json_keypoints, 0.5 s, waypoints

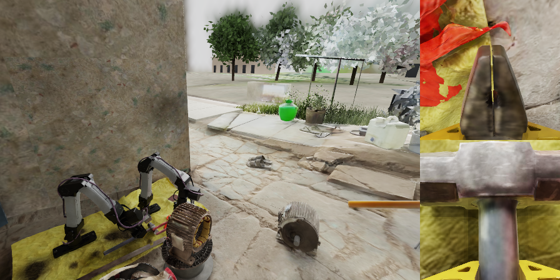R 171 119 35, -3 58 -81, 100 4 0, 19. L 273 303 102, 7 -26 -96, 99 -7 9, 24. Camera 1119 -184 948, -71 61 -34, 65 76 0
{"right": {"points": [174.5, 48.8, 132.4, 152.0, 117.7, 34.8, 190.7, 119.5, 34.8]}, "left": {"points": [264.0, 334.6, 217.2, 294.7, 301.3, 103.9, 250.8, 304.3, 99.8]}}

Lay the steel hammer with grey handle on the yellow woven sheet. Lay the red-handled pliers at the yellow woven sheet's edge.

{"right": {"points": [169.2, 48.6, 121.7, 123.5, 116.0, 27.0, 192.0, 125.5, 26.0]}, "left": {"points": [266.5, 335.3, 217.0, 286.4, 303.2, 102.7, 266.5, 304.5, 100.6]}}
